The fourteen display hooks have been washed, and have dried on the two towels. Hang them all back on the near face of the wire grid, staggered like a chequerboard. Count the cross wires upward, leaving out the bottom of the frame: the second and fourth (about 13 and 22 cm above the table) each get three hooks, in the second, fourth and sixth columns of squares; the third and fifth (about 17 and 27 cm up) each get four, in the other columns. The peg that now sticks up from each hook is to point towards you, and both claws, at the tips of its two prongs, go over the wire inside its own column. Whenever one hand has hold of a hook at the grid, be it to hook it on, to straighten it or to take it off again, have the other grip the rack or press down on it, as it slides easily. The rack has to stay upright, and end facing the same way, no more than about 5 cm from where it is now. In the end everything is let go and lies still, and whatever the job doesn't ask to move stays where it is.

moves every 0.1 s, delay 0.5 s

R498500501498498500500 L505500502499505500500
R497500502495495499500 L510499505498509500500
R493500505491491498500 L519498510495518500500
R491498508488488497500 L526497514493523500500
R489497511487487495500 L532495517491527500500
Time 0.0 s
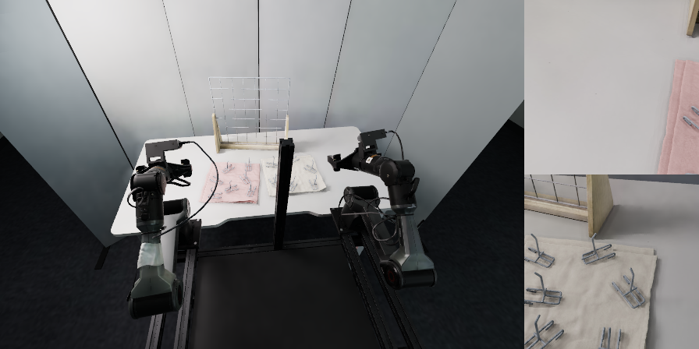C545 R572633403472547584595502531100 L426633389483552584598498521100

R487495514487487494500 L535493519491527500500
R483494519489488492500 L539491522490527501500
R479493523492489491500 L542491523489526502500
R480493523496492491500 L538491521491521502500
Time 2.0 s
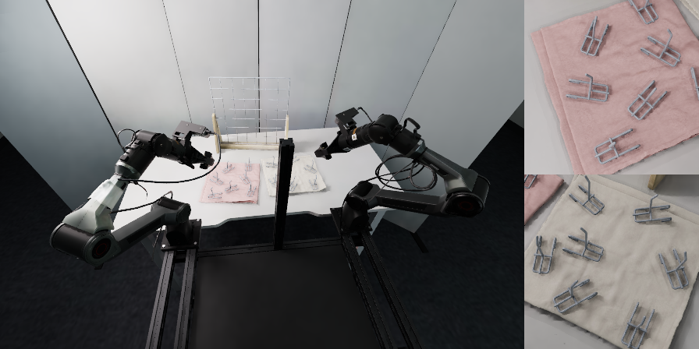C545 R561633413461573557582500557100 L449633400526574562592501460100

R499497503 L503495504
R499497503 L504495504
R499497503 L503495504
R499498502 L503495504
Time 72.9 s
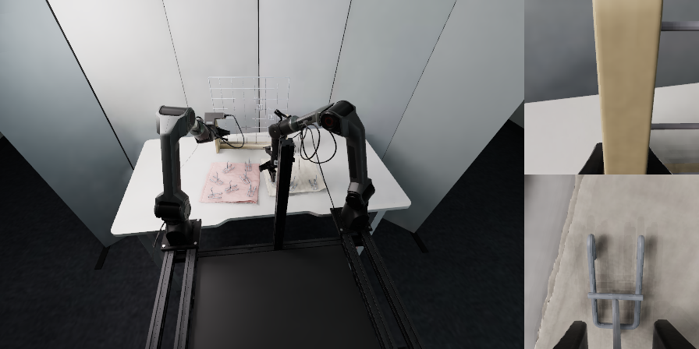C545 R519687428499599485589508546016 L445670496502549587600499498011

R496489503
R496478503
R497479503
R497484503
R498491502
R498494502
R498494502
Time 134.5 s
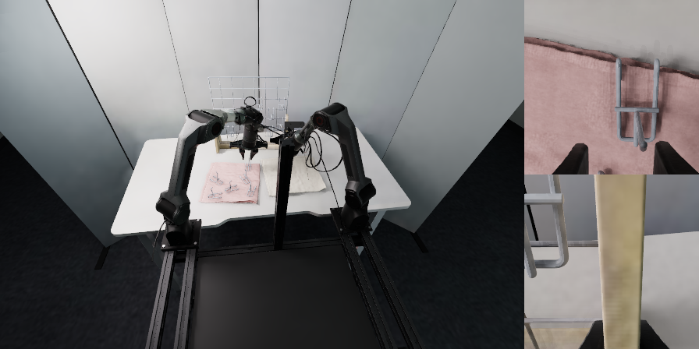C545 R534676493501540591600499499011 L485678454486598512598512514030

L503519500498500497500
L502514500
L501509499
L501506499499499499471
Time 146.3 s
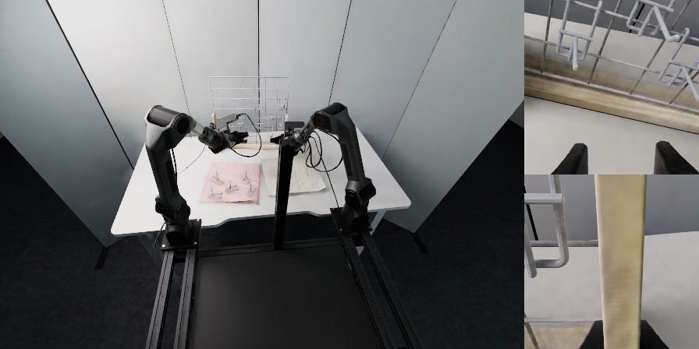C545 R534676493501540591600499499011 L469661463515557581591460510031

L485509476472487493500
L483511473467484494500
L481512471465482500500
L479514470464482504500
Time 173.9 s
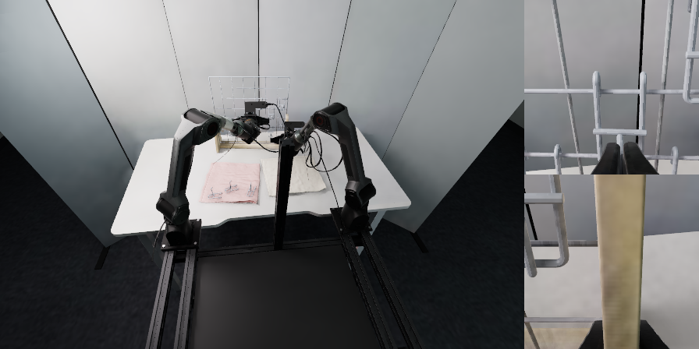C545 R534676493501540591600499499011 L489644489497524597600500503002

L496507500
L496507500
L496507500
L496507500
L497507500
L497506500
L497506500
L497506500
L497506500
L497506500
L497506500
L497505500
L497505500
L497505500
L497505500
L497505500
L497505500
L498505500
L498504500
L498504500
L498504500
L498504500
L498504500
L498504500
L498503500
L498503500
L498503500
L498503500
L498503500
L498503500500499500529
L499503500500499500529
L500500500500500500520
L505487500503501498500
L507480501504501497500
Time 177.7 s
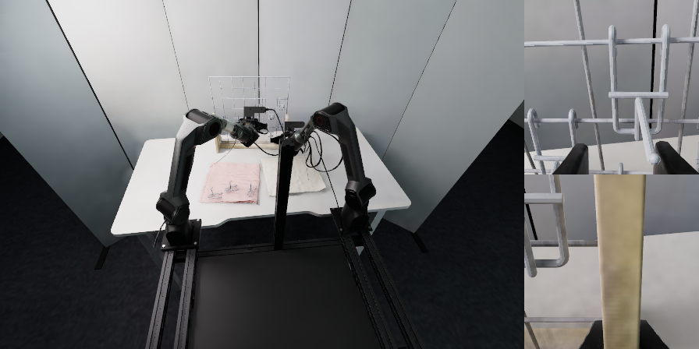C545 R534676493501540591600499499011 L486651489494528596600504505030

L508474474504502498500
L509469464505503497500
L507475454500511498500
L503483449495519499500
L501495449488527500500
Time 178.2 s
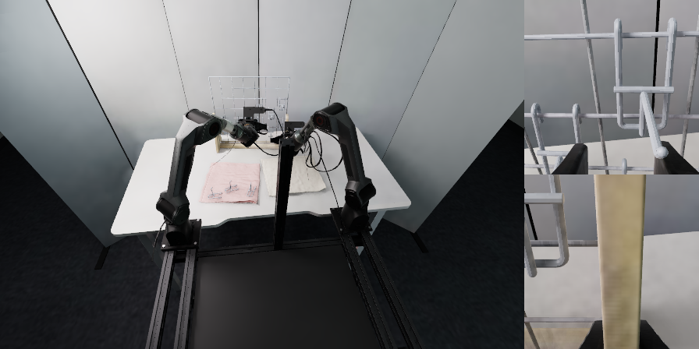C545 R534676493501540591600499499011 L485652488493529595600504506030

L503502450484532501500
L501507451480532502500
L500510449479532504500
L499511449478530508500
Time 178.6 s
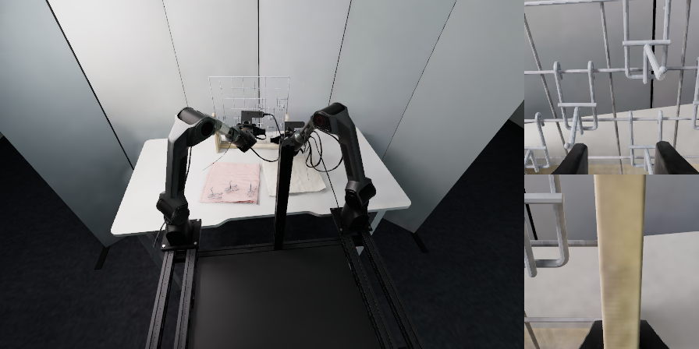C545 R534676493501540591600499499011 L484651474499534594600506498030

L497513448477528512500
L495512451478526517500
L494512453479525519500
L493509459481524522500
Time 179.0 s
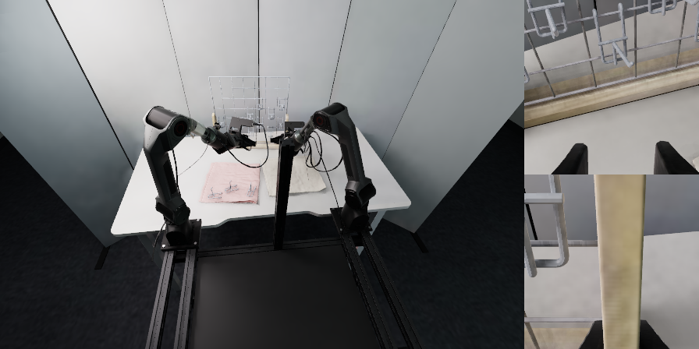C545 R534676493501540591600499499011 L480658457527557578594503466030

L492505465483523524500
L493503470485522525500
L494505471486523526500
L495505475488521525500
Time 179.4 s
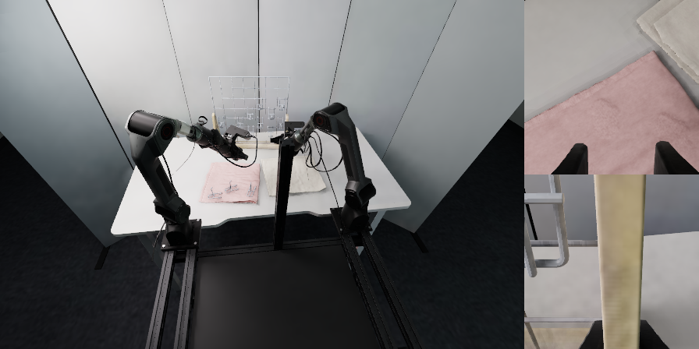C545 R534676493501540591600499499011 L477668439533582546580502440031

L496503479490519524500
L498499486494516520500
L499497491496514517500
L501495495498512513500
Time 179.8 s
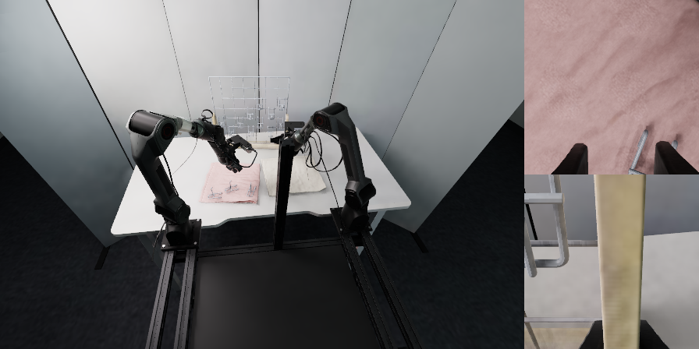C545 R534676493501540591600499499011 L473674426516597519562505422031

L503494499500510510500
L505492503502507505500
L506490505503504502500
L508489507503503500500
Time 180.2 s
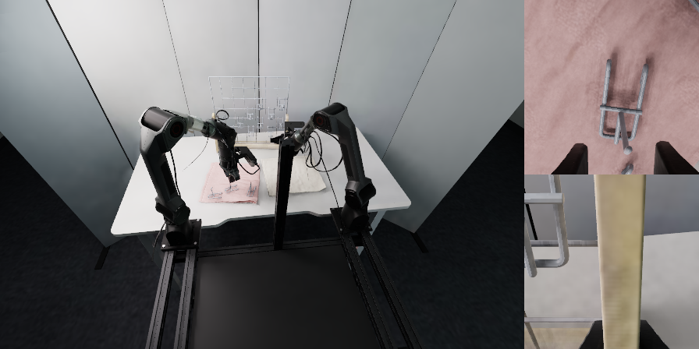C545 R534676493501540591600499499011 L470678418494600505546507411031

L508489507504503499500
L508490507504503499500
L508490507504503499500
L508490507504503499500
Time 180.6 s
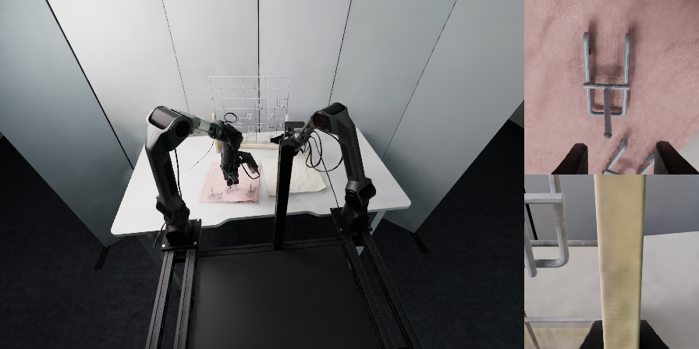C545 R534676493501540591600499499011 L469679416485599502540507409031

L508490507504503499500
L508490507504503499500
L508490507504503499500
L507491506503502499500
L504493504
L502495502
L501496501
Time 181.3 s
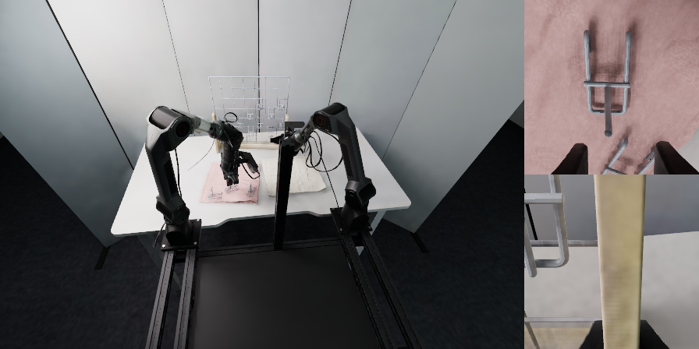C545 R534676493501540591600499499011 L469679417485599502539508408031

L502496501
L502496501
L501497501
L501497502
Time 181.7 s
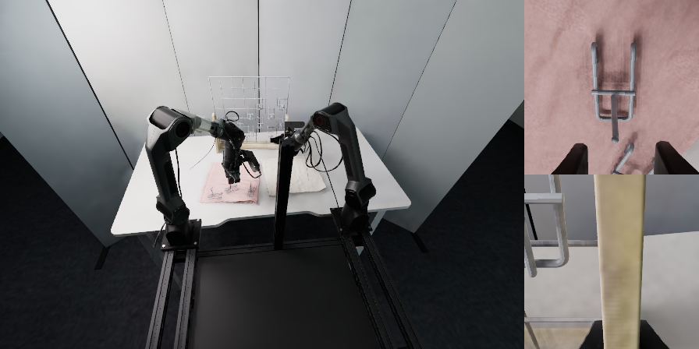C545 R534676493501540591600499499011 L471678418485599504538509408031

L501497502
L501497502
L501497502
L501497501
L501498501
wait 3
L499508501
L497516502501500500500
L496524503
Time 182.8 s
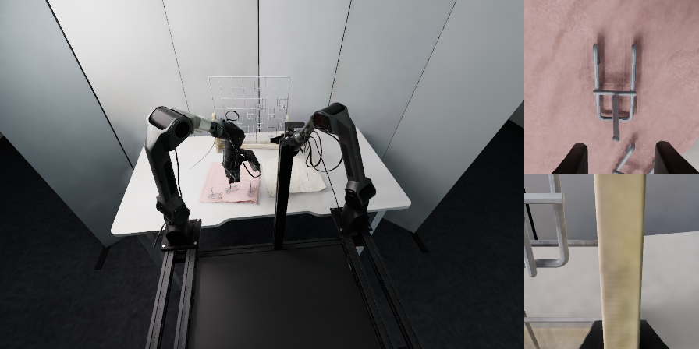C545 R534676493501540591600499499011 L471677418485599505538510408031

L495530503501500500500
L496524502
L497520501
L497518501
L497514500
L497509499
L497506499499500500470
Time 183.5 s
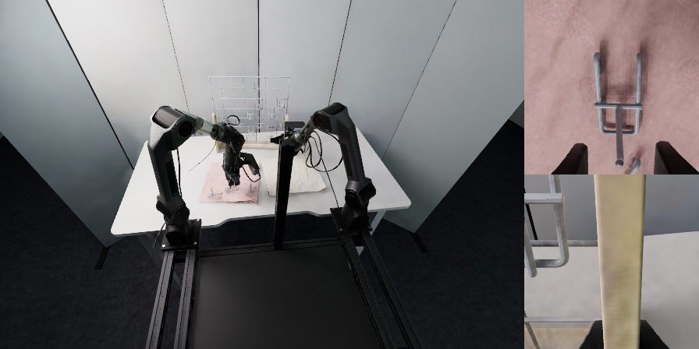C545 R534676493501540591600499499011 L470683419485599506537511408031

L497506498499500500470
L497506498499500500484
L497506498
L497506498
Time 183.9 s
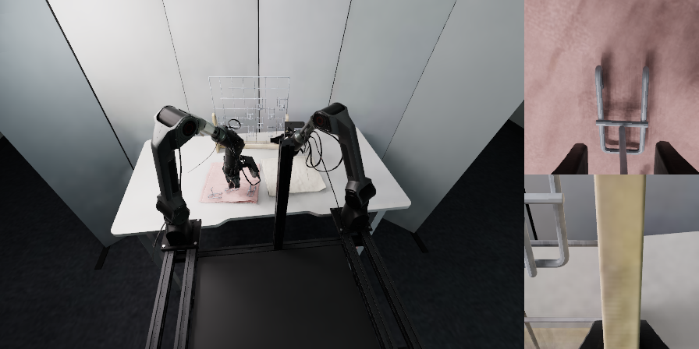C545 R534676493501540591600499499011 L470686419486599507537512408031

L497506499
L498494498
L498482498
L498484498
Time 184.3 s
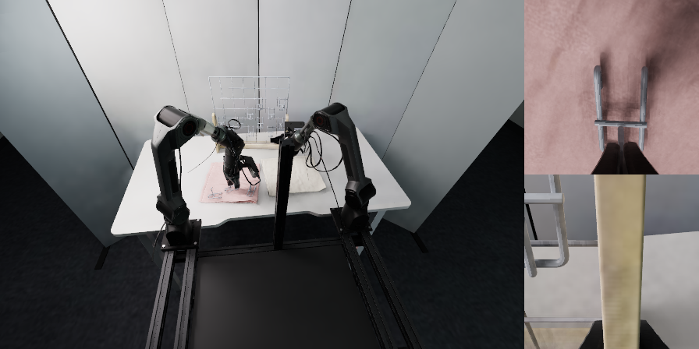C545 R534676493501540591600499499011 L470686419485599507537512408002

L499488499
L501493500
L502495500
L502495500
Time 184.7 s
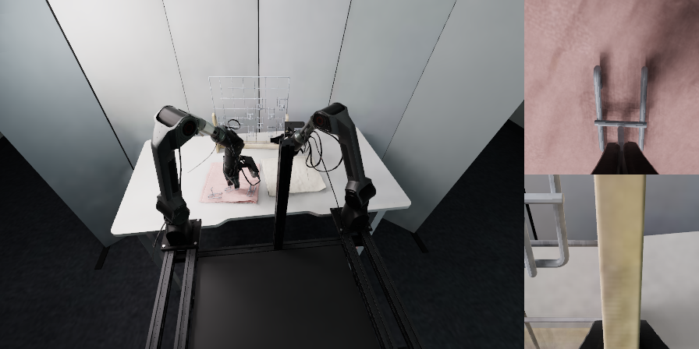C545 R534676493501540591600499499011 L470685419486599507536512407002

L502495500
L502495500
L503496500
L502496500
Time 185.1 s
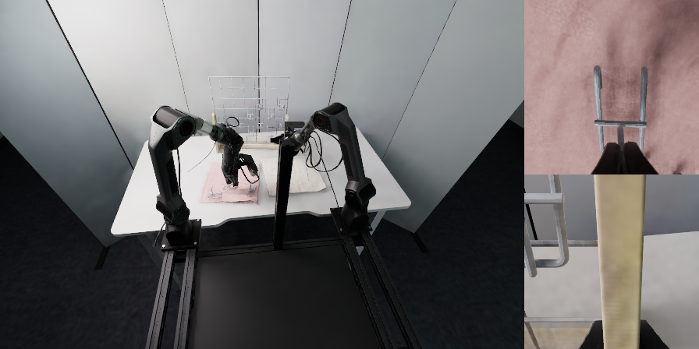C545 R534676493501540591600499499011 L469683419485599507535512407002

L502496500
L502497500
L502497500
L502497500
L501497500
L501497500
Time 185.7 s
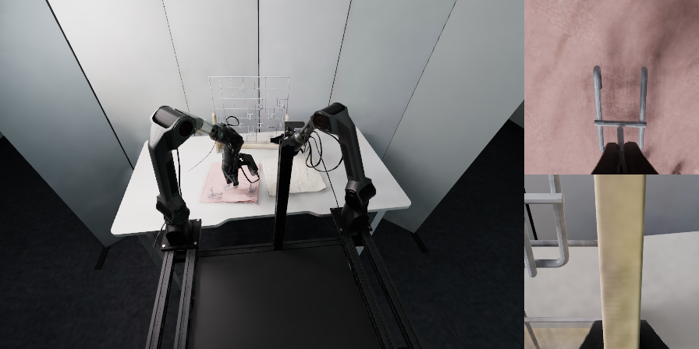C545 R534676493501540591600499499011 L469682419485599507536512407002

L501497500
L502498500
L502498500
L502498500
L502498500
L502490500
L501483500500499499499
L501474506503495493499
L500470511505491487499
L499471521509484479499
L500474528512480474499
L501476535517478472499
L501478538519478472499
L500477541522478473499
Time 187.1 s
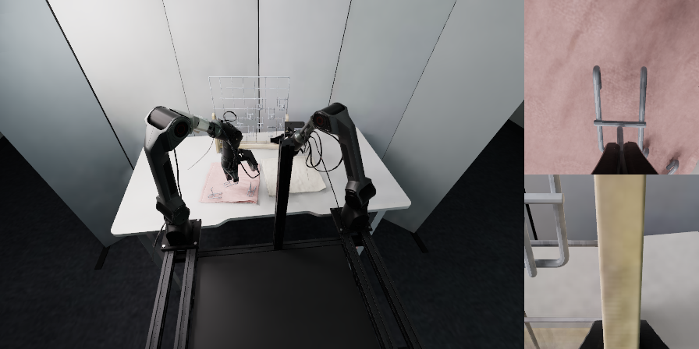C545 R534676493501540591600499499011 L469675421491599508541511410002

L499475544523478474499
L498472549526477476499
L496469552527476478499
L494466556528474481499
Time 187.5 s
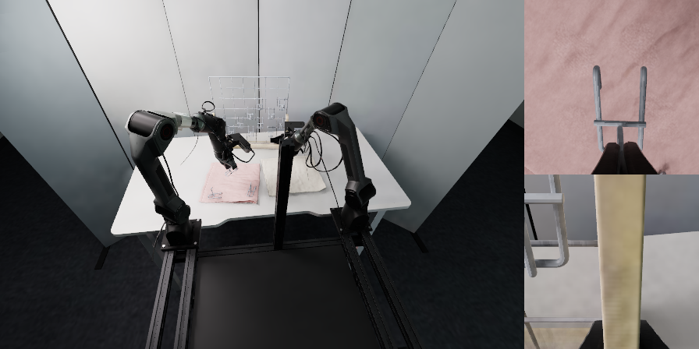C545 R534676493501540591600499499011 L468667431515596524565508424002

L491464559529472483499
L489463561528470487499
L489465561527469489499
L490468556523471494499
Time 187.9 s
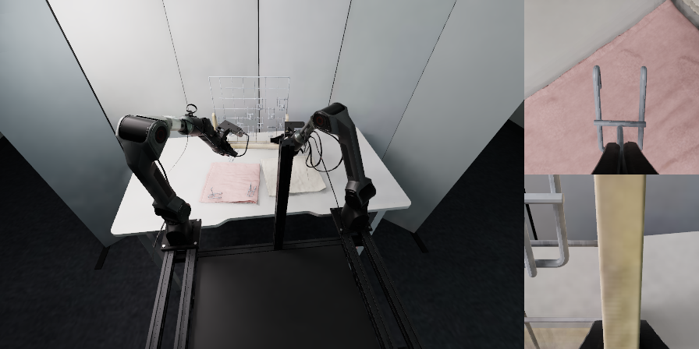C545 R534676493501540591600499499011 L468659445531580552583504444002

L490469552520472495499
L492477544514478498499
L493485538510483499499
L495493529506490500499
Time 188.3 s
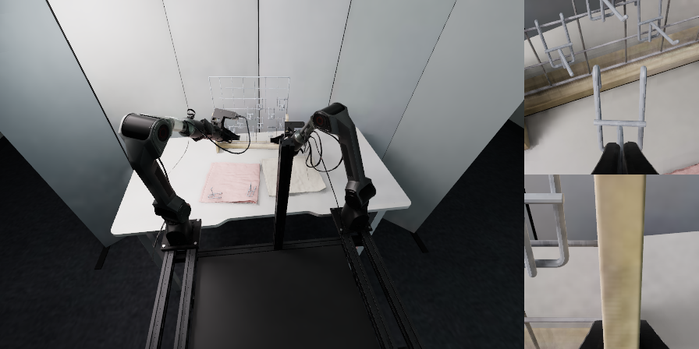C545 R534676493501540591600499499011 L466647464521554581596502474002

L497497523503494501499
L498499513502497501499
L497499507
L497500503
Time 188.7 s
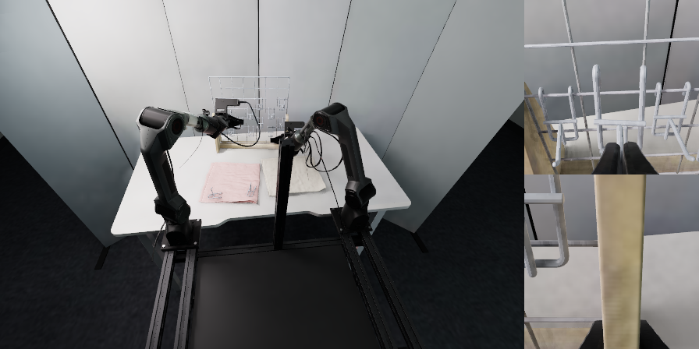C545 R534676493501540591600499499011 L464640479501539592600500499002

L497499503
L497499503
L497499503
L497499503
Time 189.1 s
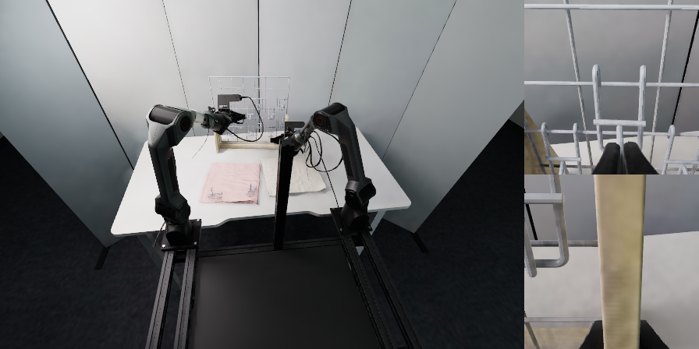C545 R534676493501540591600499499011 L464639484498537593600500503002

L497499503
L497499502
L498499501
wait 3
L501502505
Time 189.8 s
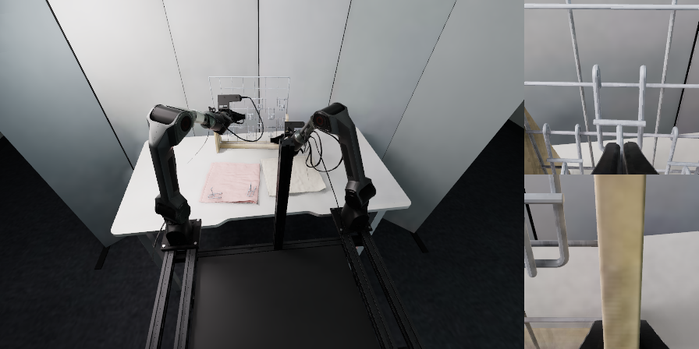C545 R534676493501540591600499499011 L464639485497536593600500504002

L503505510
L503505512
L501504510
L500502507500499501499
L500502505
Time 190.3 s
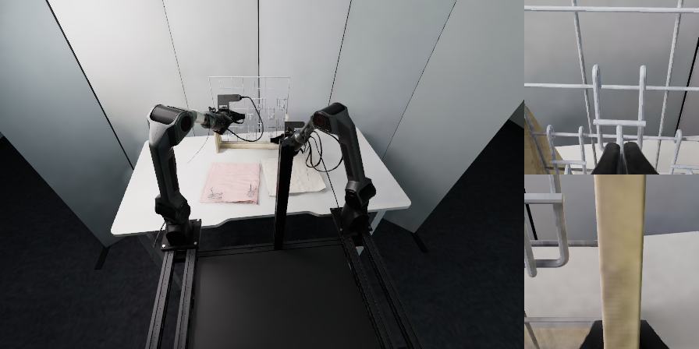C545 R534676493501540591600499499011 L464639485496536593600500504002

L501502505
L500504505
L500508503498500500499
L499512501497500500499
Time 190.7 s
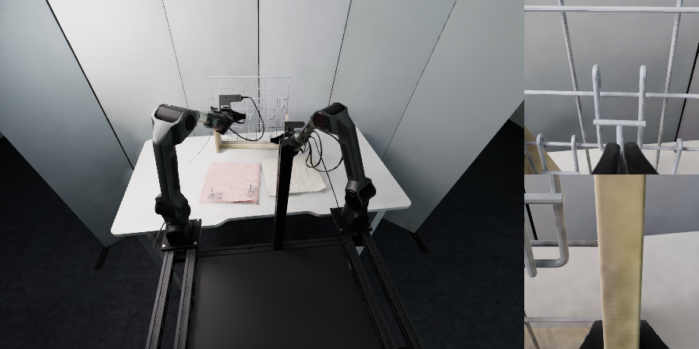C545 R534676493501540591600499499011 L464641488496536593600500505002

L499511501497500500499
L499513499496500501499
L499514499496500501499
L499516498496500501499
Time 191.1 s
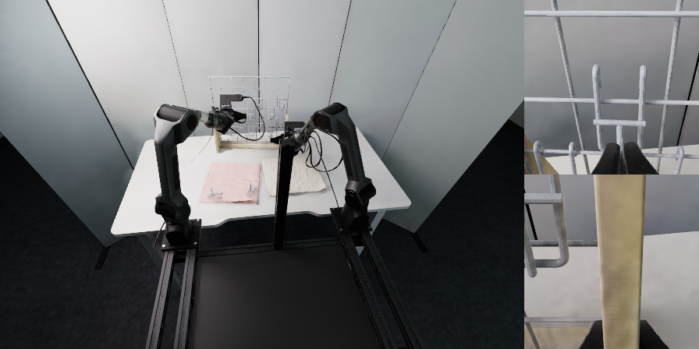C545 R534676493501540591600499499011 L464641490495535593600501505002

L500514498496500500499
L500508497497500499499
L500503497499500499499
L500503497
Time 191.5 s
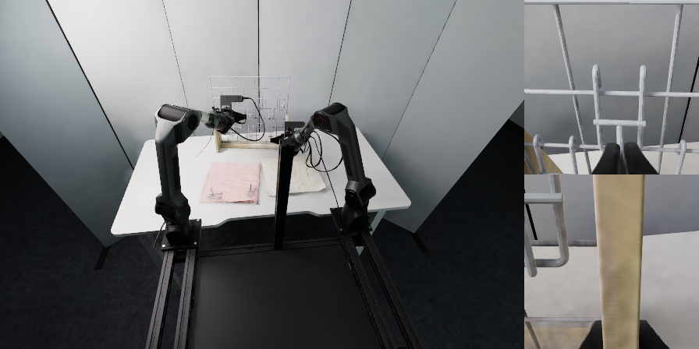C545 R534676493501540591600499499011 L464643490495536593600502505002

L500503497
L500504497
L500504497
L500504497
